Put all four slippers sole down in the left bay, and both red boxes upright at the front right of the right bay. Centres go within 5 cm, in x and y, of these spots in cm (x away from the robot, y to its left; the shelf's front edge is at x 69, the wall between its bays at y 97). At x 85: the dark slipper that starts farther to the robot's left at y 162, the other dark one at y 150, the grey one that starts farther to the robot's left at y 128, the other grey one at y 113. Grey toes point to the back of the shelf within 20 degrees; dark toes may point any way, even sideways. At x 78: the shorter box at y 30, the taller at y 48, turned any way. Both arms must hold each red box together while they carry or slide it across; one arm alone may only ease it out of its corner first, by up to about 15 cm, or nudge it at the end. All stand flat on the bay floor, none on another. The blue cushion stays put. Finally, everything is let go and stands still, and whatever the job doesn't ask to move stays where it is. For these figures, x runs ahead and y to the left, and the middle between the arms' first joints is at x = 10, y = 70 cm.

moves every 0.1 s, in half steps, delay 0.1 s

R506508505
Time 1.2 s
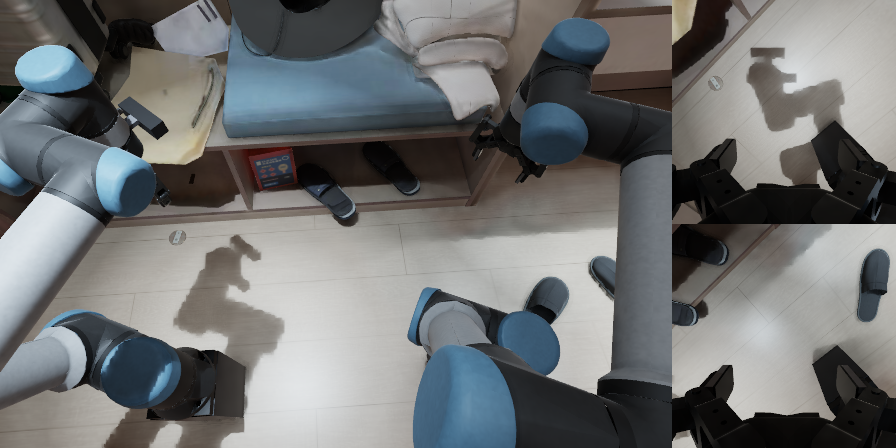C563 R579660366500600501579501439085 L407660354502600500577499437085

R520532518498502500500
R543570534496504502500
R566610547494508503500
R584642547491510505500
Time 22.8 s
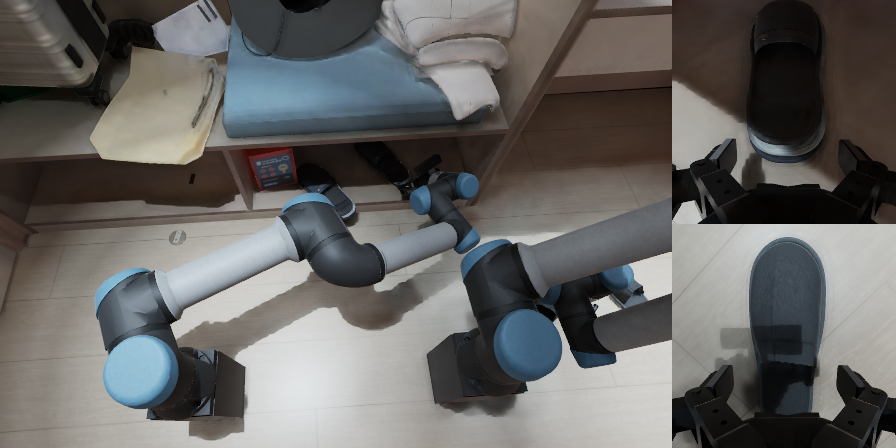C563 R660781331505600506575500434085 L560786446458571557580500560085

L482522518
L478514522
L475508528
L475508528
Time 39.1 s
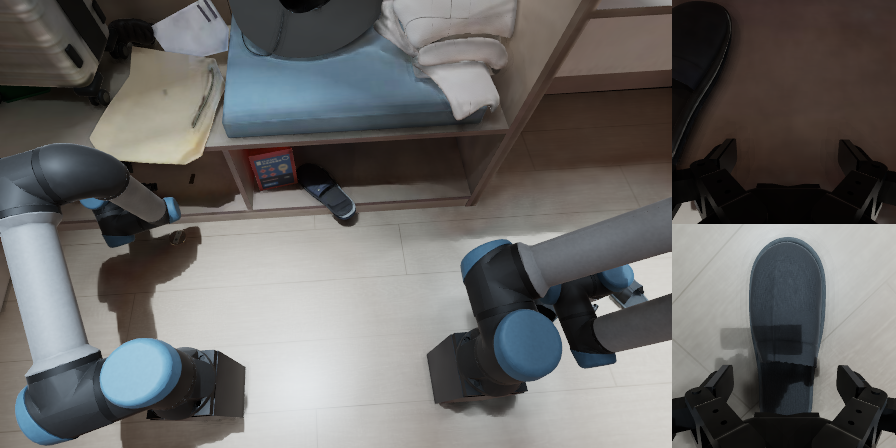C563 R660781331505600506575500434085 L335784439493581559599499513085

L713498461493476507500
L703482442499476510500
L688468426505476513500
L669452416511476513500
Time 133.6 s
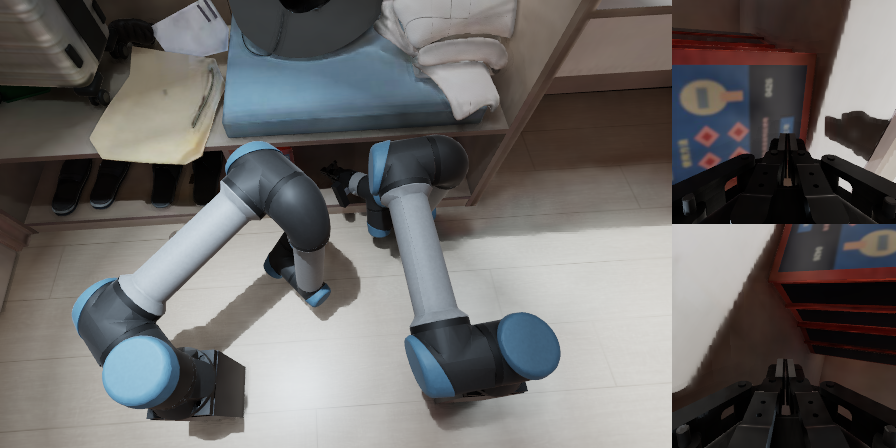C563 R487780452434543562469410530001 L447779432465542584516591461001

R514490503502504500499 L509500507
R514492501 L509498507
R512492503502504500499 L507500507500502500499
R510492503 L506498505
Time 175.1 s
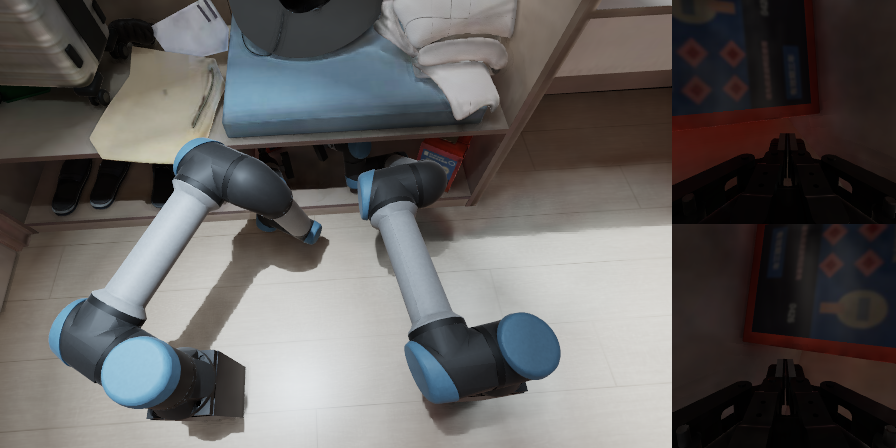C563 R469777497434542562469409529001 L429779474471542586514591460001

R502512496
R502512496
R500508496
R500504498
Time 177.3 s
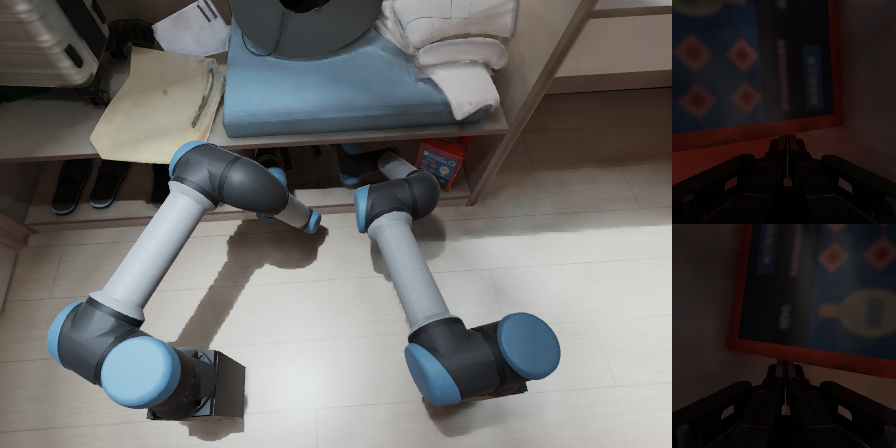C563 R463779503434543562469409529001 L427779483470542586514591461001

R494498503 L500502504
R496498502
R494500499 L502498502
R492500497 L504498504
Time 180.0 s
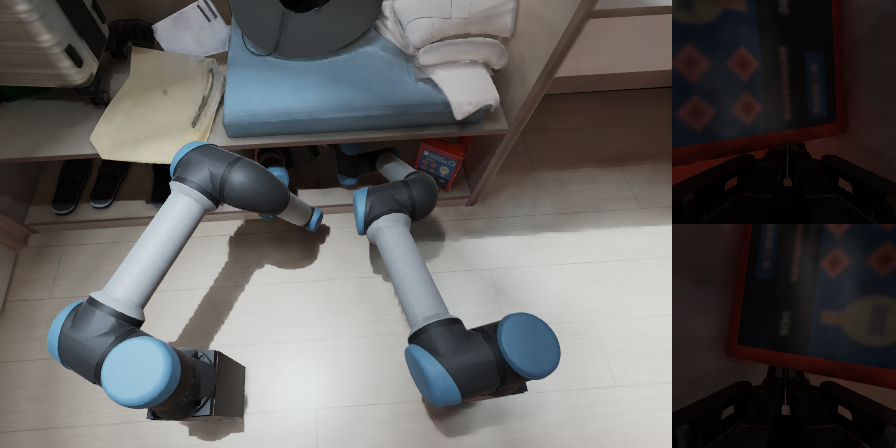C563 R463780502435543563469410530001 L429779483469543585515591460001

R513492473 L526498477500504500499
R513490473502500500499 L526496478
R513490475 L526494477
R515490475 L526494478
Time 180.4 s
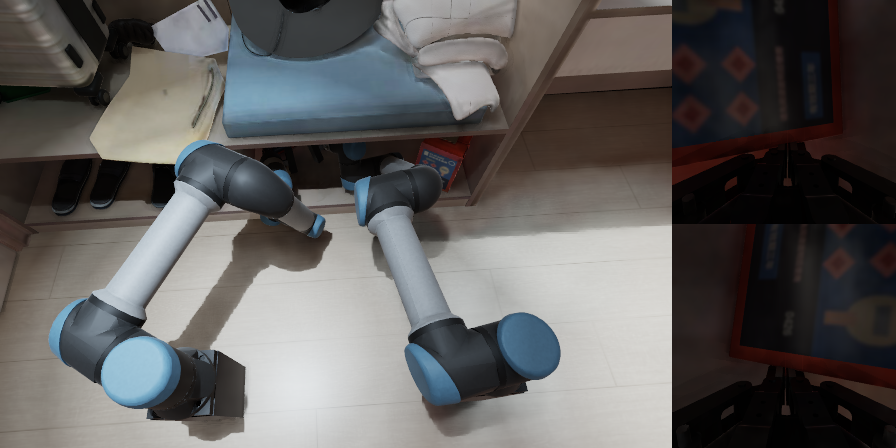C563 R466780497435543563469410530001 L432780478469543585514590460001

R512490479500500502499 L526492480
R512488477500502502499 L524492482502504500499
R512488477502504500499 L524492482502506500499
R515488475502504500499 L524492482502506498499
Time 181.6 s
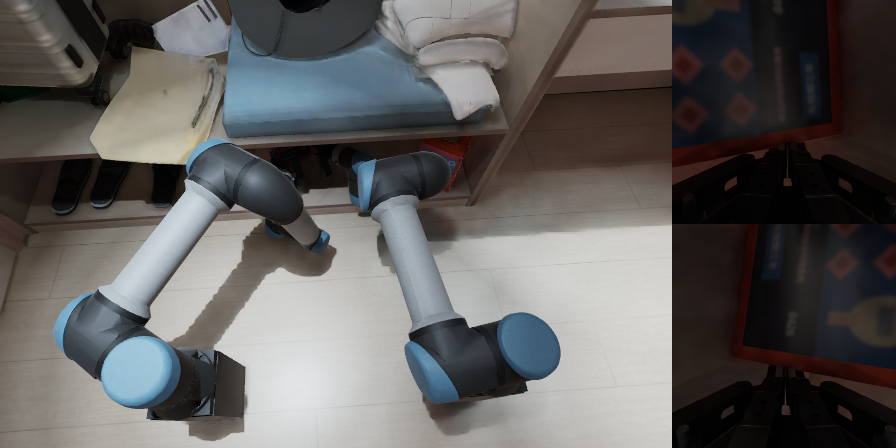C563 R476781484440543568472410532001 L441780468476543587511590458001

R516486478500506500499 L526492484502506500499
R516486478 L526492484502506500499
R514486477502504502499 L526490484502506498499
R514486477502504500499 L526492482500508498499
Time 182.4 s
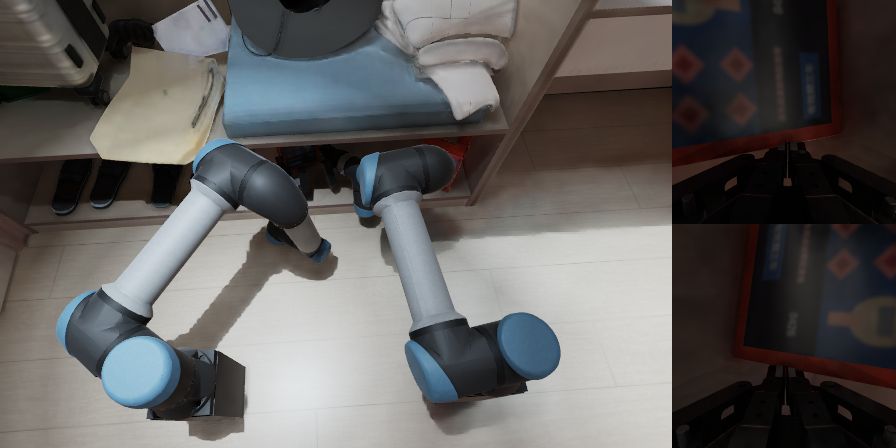C563 R484781475445543572474410534001 L447780462481543588508590458001

R516486479 L528492485502506498499
R516486478502506500499 L526494484500506498499
R516486478502506500499 L526492484500506498499
R516486479502506500499 L525492486500508500499
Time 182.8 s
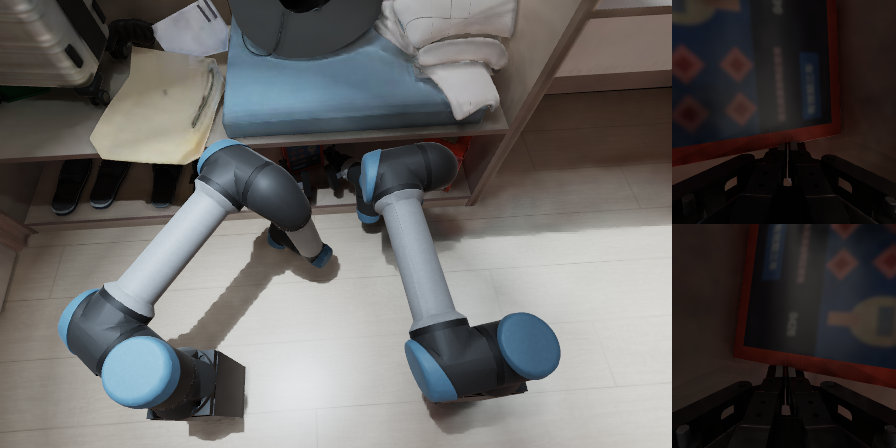C563 R488781471448543574475410535001 L451780459484543589507590458001

R516486481502504502499 L527490487502508500499
R518486482502504500499 L527490487502508498499
R518486480502506500499 L529492487502508498499
R518486480502506500499 L528494485500508498499
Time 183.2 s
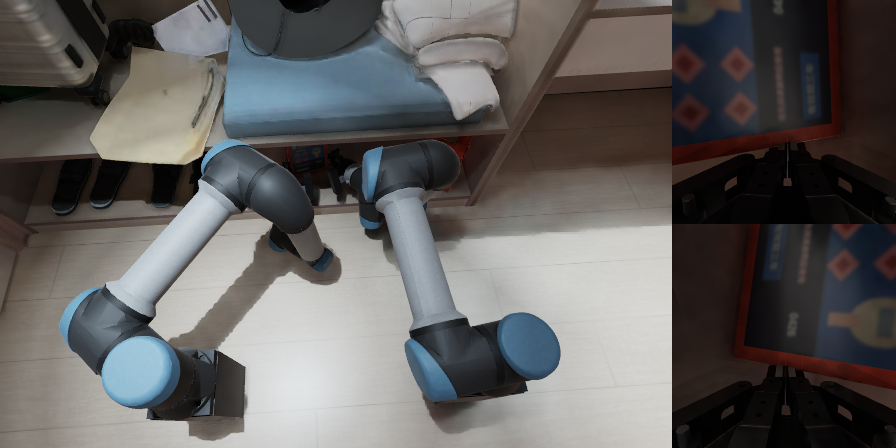C563 R492780467451543576476410536001 L454780456488542590505591458001

R518486480502506502499 L527492487500508500499
R518486480502506502499 L528492485500508500499
R518486480502506500499 L529492487502506500499
R513486487 L525492490502506498499
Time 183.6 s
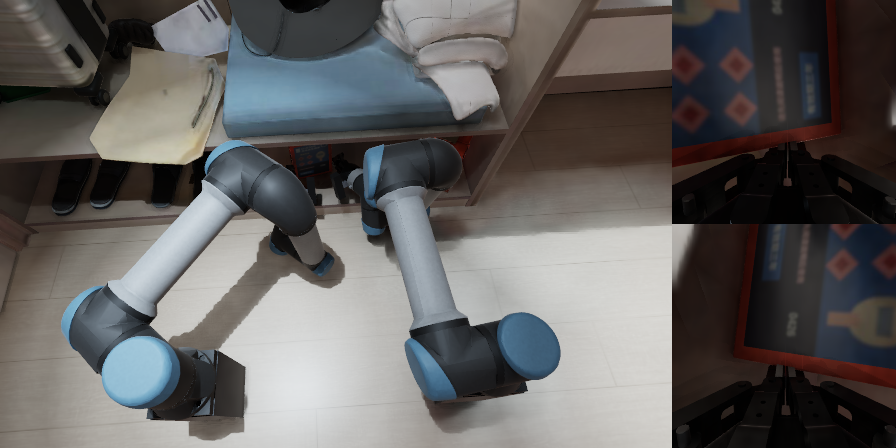C563 R496780462454543578478410537001 L458780453492543590503590457001

R513486487502504500499 L525492490500506498499
R516486485502504502499 L525494488500508498499
R520486482502506502499 L529494487500508498499
R520486482502506500499 L531492489502508498499
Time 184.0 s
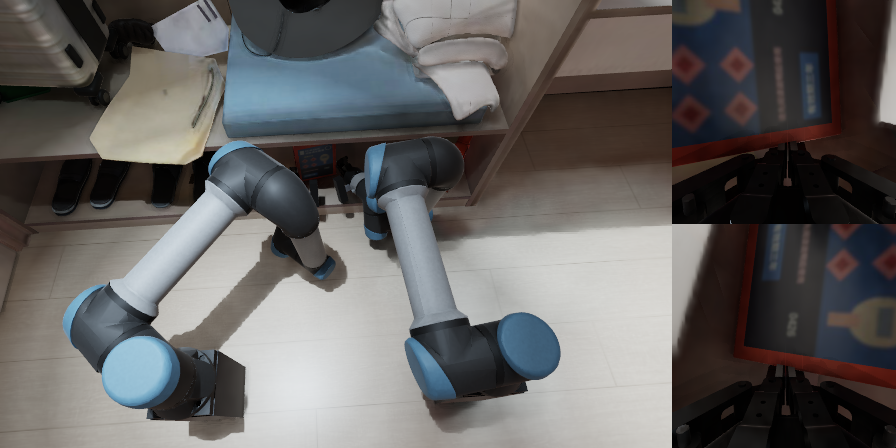C563 R500780459457543579480410538001 L462779451495543590502591458001

R520488482502506500499 L529494489500508500499
R520488482502506500499 L529494489500508500499
R520488482502506502499 L529494487500508500499
R518486486502506500499 L527494489502506498499
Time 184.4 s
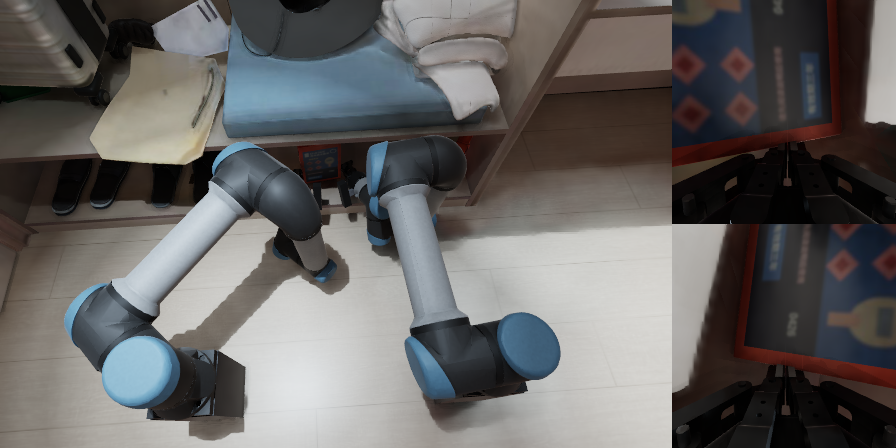C563 R504780455461543581481410539001 L466780449499543590500590457001

R518486486502506500499 L529492491502508498499
R519486486502506500499 L529494491500508498499
R522488484502506502499 L533494491500510500499
R521488486502506502499 L533494491500508500499
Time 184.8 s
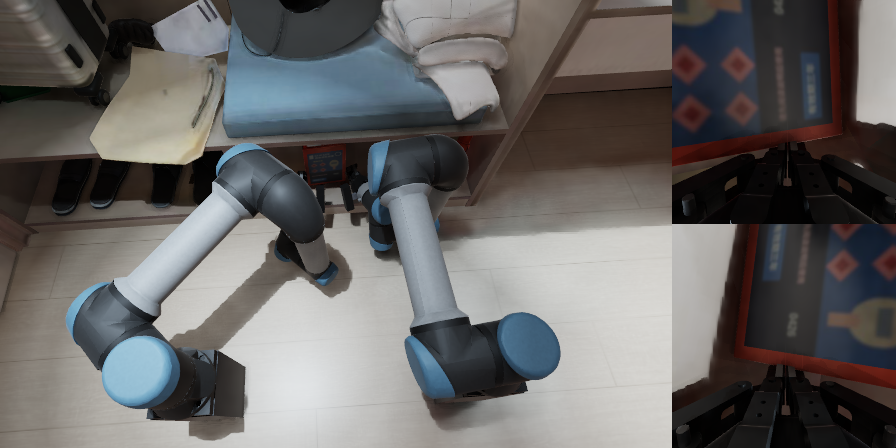C563 R508780451464543583483410540001 L470780447502543590499590457001

R521488486502508500499 L533494491502510500499
R524488484502508500499 L533494491500508498499
R524488484502508500499 L533494489500510498499
R515488489 L527494493500506498499
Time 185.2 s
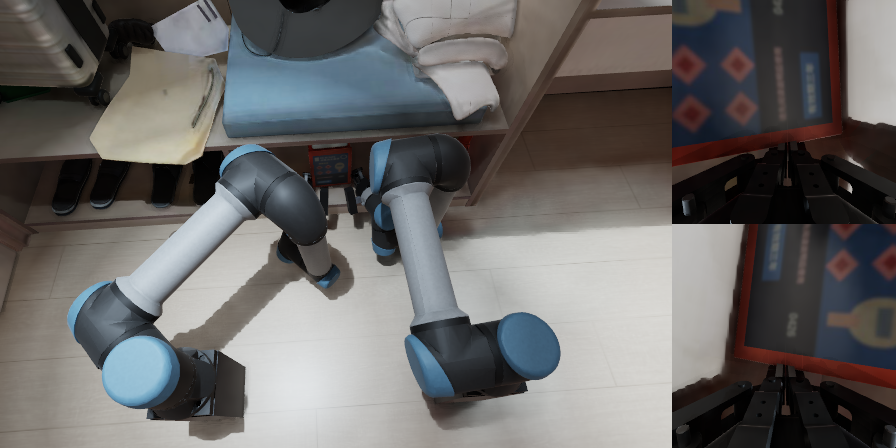C563 R513780448469543584485410541001 L474779446507543590497590457001

R515488489502504500499 L527494495502508500499
R519488490502506500499 L529494495502508500499
R525488486502508502499 L535496493500510500499
R525488488502508502499 L537496494500510498499
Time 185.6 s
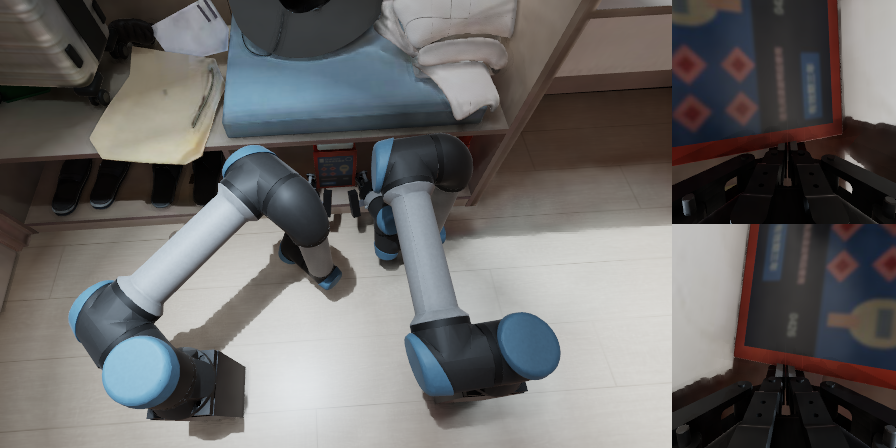C563 R517780445472543586486410541001 L478779445510542590494591458001

R525490486502508502499 L537496496500510498499
R525490486502508500499 L537494496502510498499
R525492486502508500499 L537496496500510500499
R517492492 L528496497500508500499
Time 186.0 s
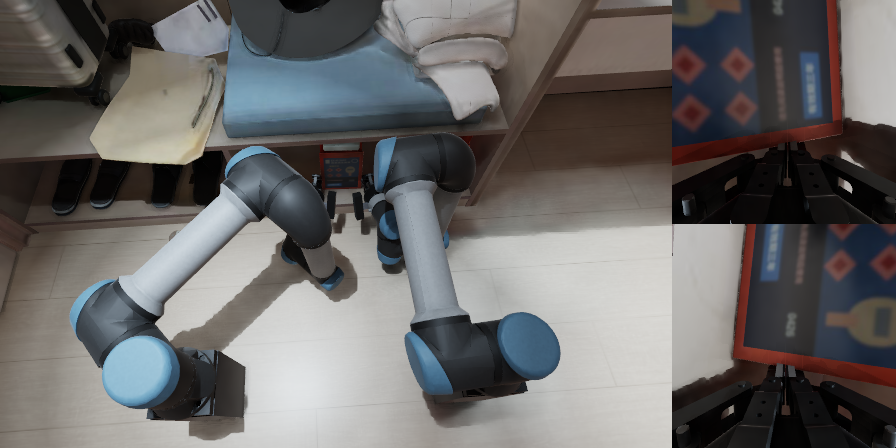C563 R522779442477543587489410542001 L484779444515542589493591458001

R519492492502506500499 L530496499500508500499
R521494492502508500499 L534494499500508498499
R529494491502510500499 L540496500500510498499
R529494491502508500499 L540496500500510500499
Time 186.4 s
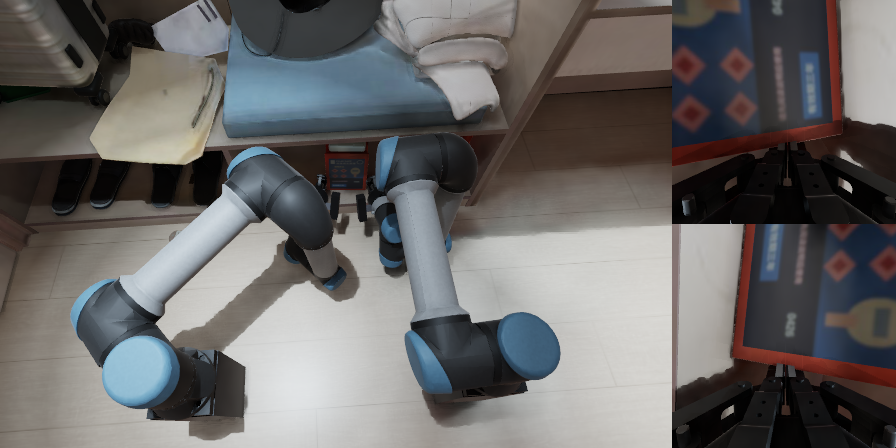C563 R527779441481543588491410542001 L488779444519543588491590458001

R529494489500508502499 L542496500502512500499
R527496487500510502499 L540496500500512500499
R527496489500510502499 L540496500500512498499
R521494492502506500499 L532496499500508498499
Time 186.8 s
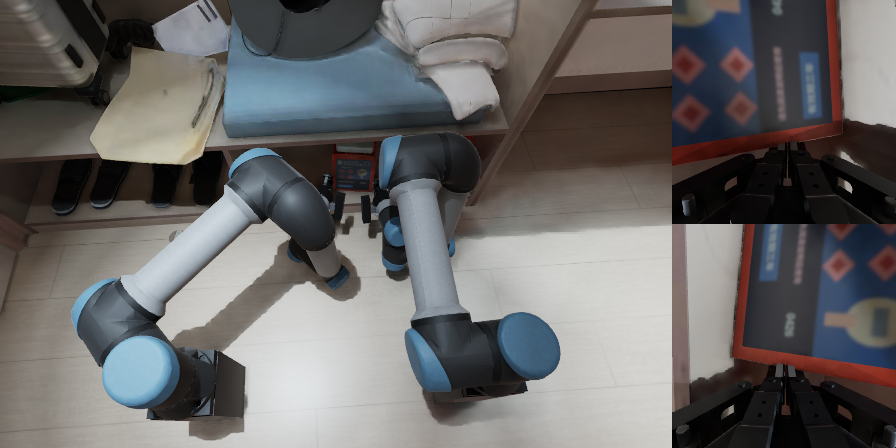C563 R532779438487543589494410543001 L494779444525543587488590459001

R520496496502506500499 L534496503502508500499
R522496496502508500499 L536496504500510500499
R529496495502510500499 L542498506500512500499
R529496495500508500499 L542498504500512498499
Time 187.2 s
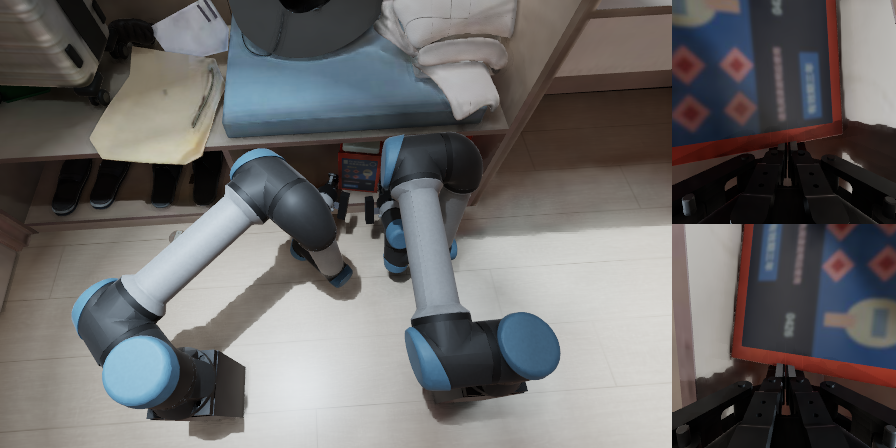C563 R537779437492542590496409542001 L499779444529543586486590460001

R527498495500508500499 L539496508500512500499
R526498497500508500499 L540496506500512500499
R526496497502510500499 L540496506500512500499
R520496498502508502499 L534496505502508498499
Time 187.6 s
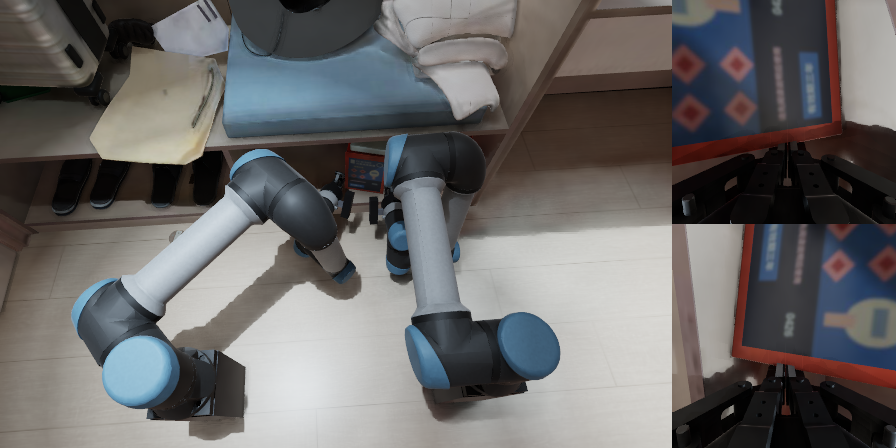C563 R543779437497543590498410543001 L505779446534543584484590461001

R520496498502506502499 L534496505500508498499
R522496498500506500499 L536496506500508500499
R526498499500506500499 L540496506500510500499
R526498499500506500499 L540496506500510500499
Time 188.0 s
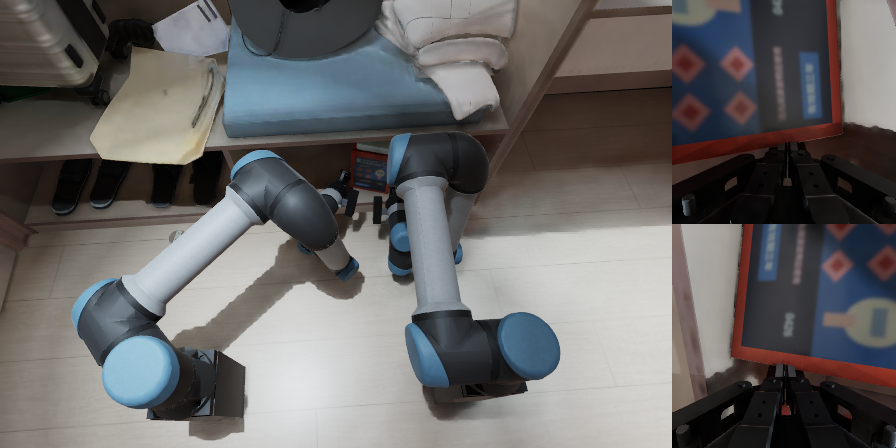C563 R547779436501543590500410543001 L510779447538543582482590461001

R526496501502506502499 L540496506500510498499
R526496499500508500499 L540498506500510500499
R526496499500508500499 L540498506502508500499
R527496493 L518498504
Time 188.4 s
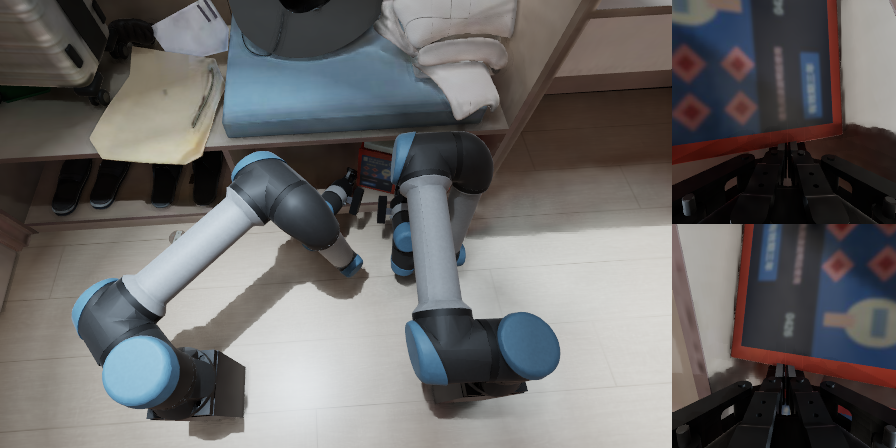C563 R552779435506543590502410543001 L516779449542543580480590462001

R527496489 L494496501
R517496490 L484498500
R510492485 L485490492
R502488478 L487486485
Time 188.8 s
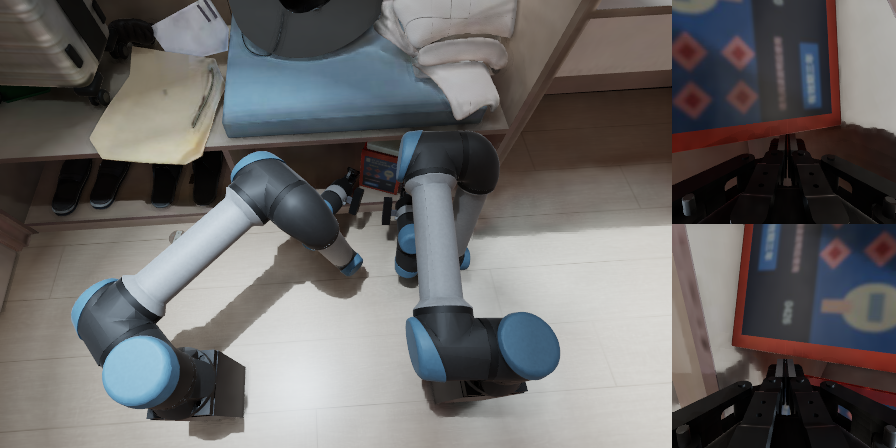C563 R556779433506543590502410543001 L515779448543542580480591463001

R503484472 L482482476
R501482474 L484480478
R503480474 L482478478
R503478474 L484478478
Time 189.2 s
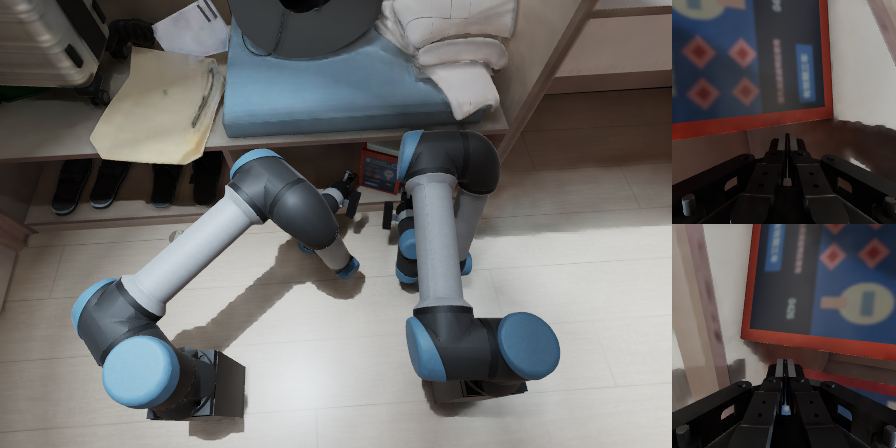C563 R556777428506543590502410543001 L512777444543543580479590463001

R503478474 L484480478
R502478476 L486480479
R501484486 L489484487
R501480488502500500540 L491480489500500498540
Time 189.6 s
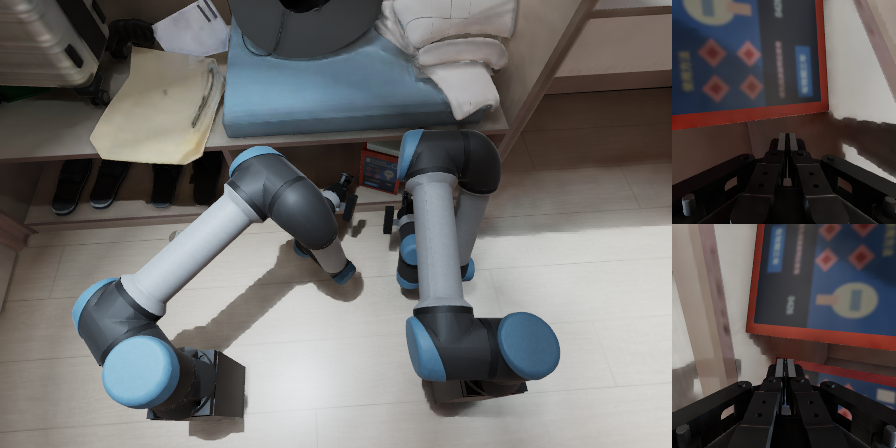C563 R556775423506543590502410543001 L510775440543543580479590463001

R501474488502500500540 L491474489500500498540
R502466484502500500540 L487468485500500498540
R502466484502500500540 L488468483500500500540
R500468484502500500540 L488468483500500500540
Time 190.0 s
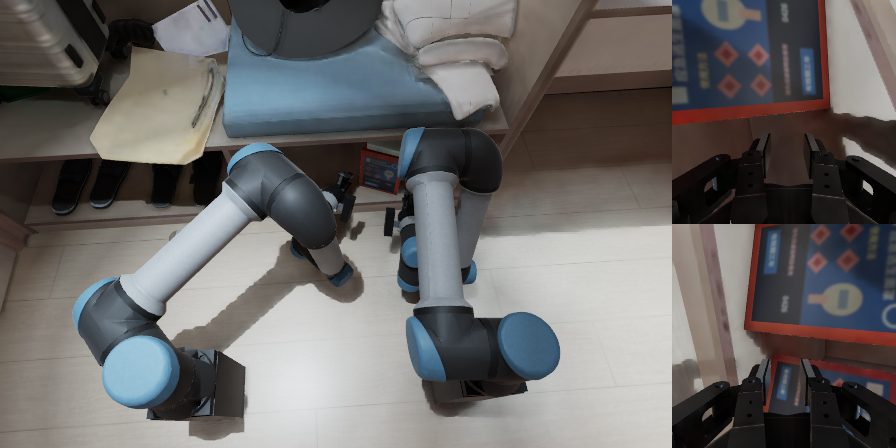C563 R556771420505543590502410543038 L508771437543543579480590462042

R500468482502500500540 L490468483500500500540
R500468482502502500534 L489468485502498500530
R502470484502502500522 L489470487502498500517
R501480494502500500509 L493480493
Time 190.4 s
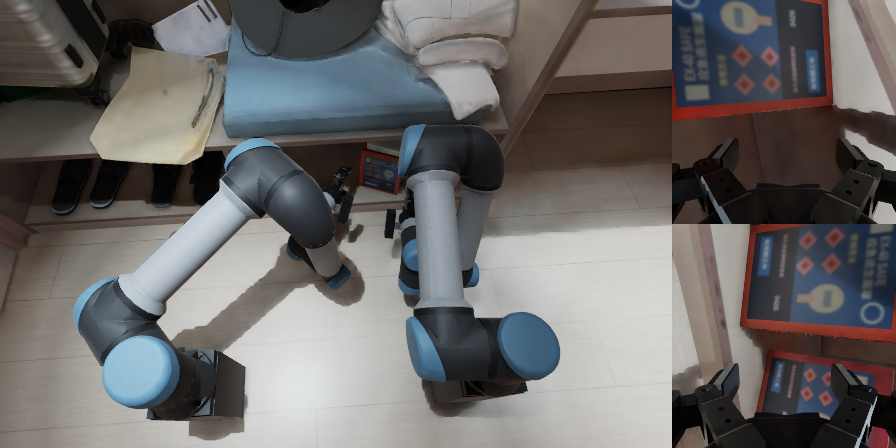C563 R555766416506543590503410543084 L506766434543543580479590463085

R502488500 L496488498
R502492504 L500494502
R504494502 L500494502
R502494502 L500494502
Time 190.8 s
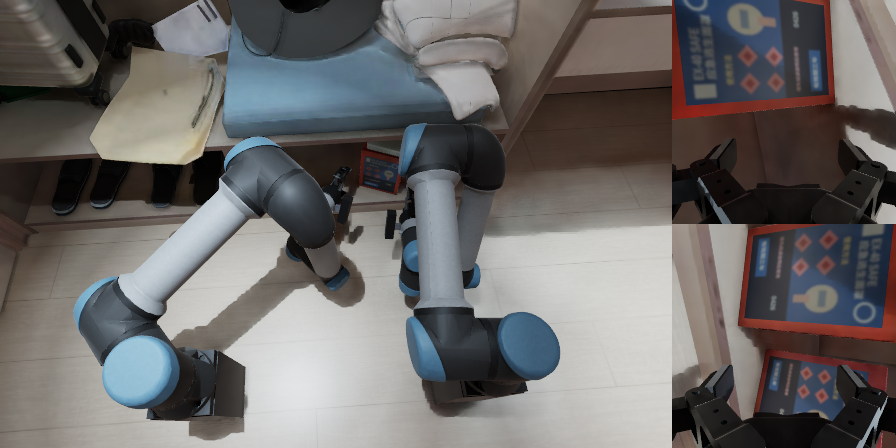C563 R555765415505542591503409542085 L506766433543543580479590463085

R502494502 L498494502
R502496502 L498496502
hold
hold
hold
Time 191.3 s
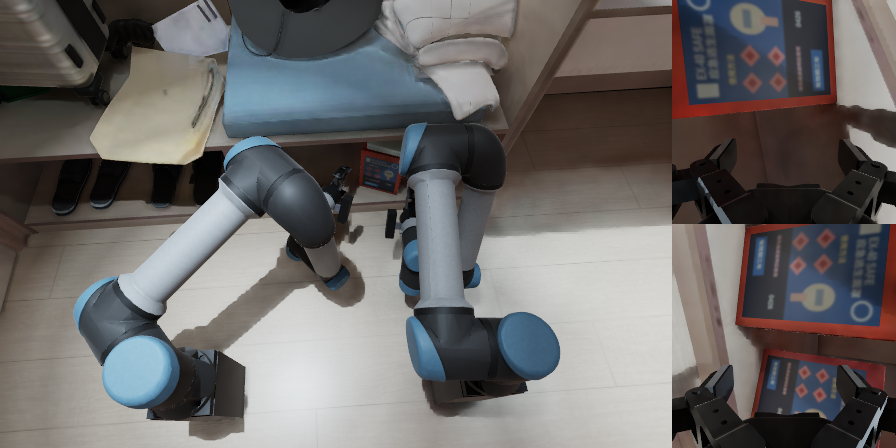C563 R556765416505542591503409542085 L506765433543542580479591463085

hold
hold
hold
hold
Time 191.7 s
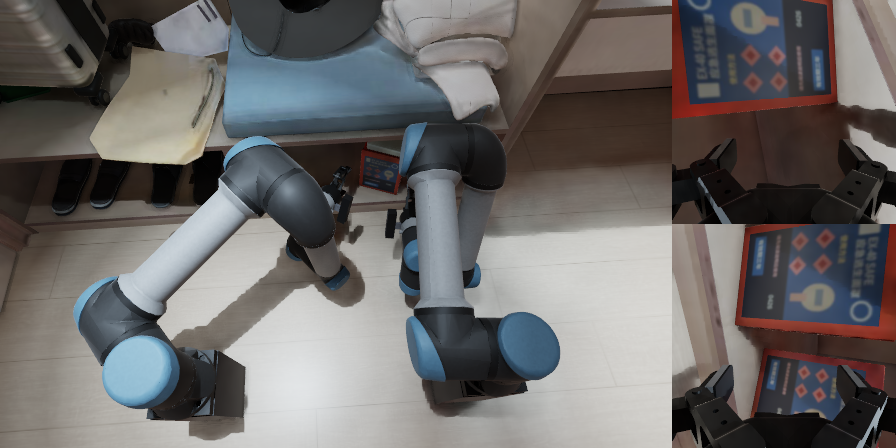C563 R556765416505542591503409542085 L506765433543542580480591463085

hold
hold
hold
hold
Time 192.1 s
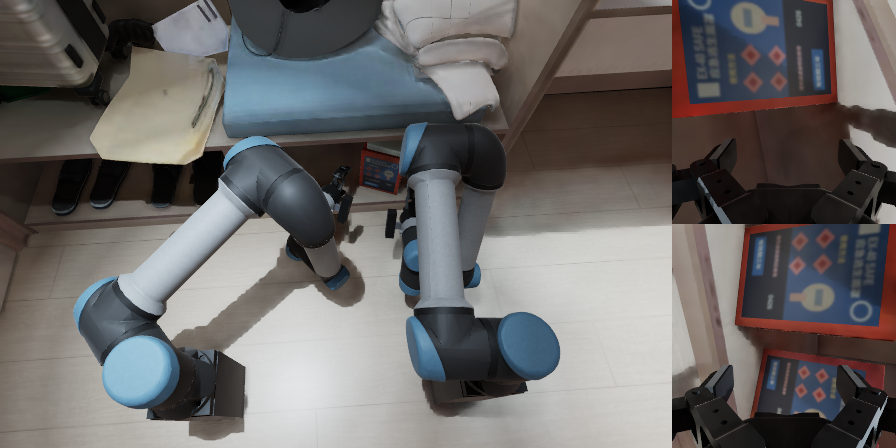C563 R556765416505542591503409542085 L506765433543542580480591463085

hold
hold
hold
hold
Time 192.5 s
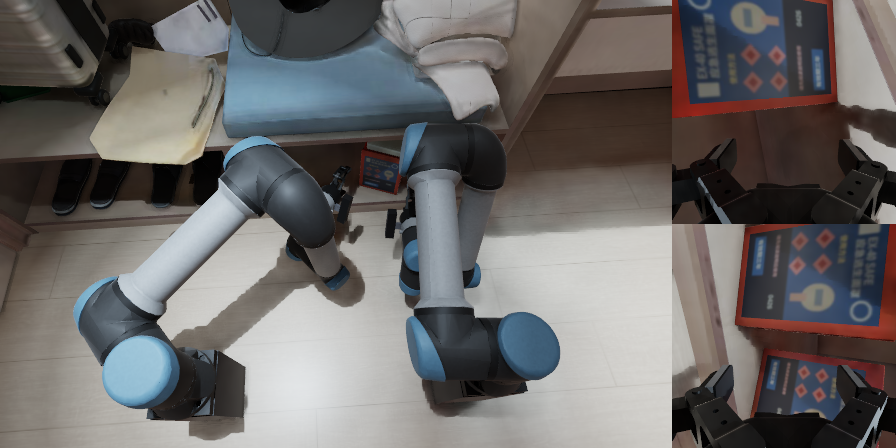C563 R556765416505542591503409542085 L506765433543542580480591463085

done
